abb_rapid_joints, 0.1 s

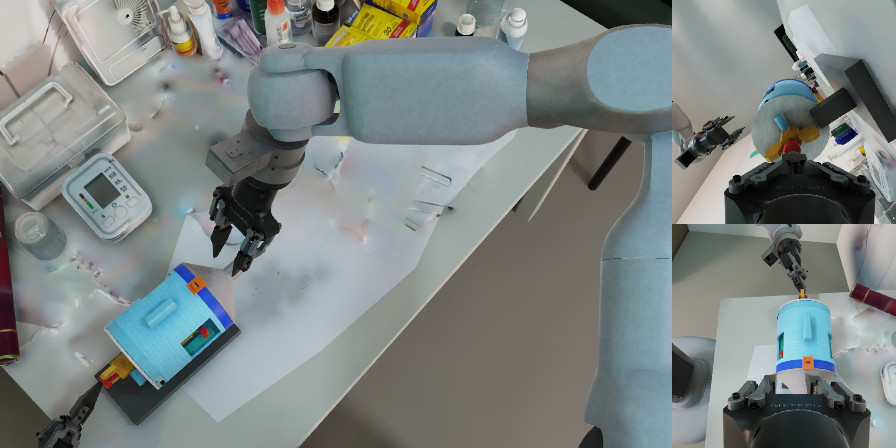R joints 40 53 -88 89 56 -22 -57, 477 -55 259, -9 49 -87, 99 13 -3, 34. L joints 45 -43 28 -52 89 -9 -79, 475 182 119, 32 -94 13, 59 8 -81, 0. Camera 126 24 1280, 28 -21 -94, -59 -81 0
T_ROB_R: MoveAbsJ [40.2,52.9,-88.1,88.5,55.8,-21.6,-56.7], vmax, fine, tool0;
T_ROB_R: g_MoveTo 34.0;
T_ROB_L: MoveAbsJ [44.8,-42.5,27.6,-51.6,88.8,-9.2,-79.3], vmax, fine, tool0;
T_ROB_L: g_MoveTo 0.0;

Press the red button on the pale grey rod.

T_ROB_R: g_MoveTo 34.1;
T_ROB_L: MoveAbsJ [44.8,-42.5,27.6,-51.5,88.8,-9.2,-79.3], vmax, fine, tool0;
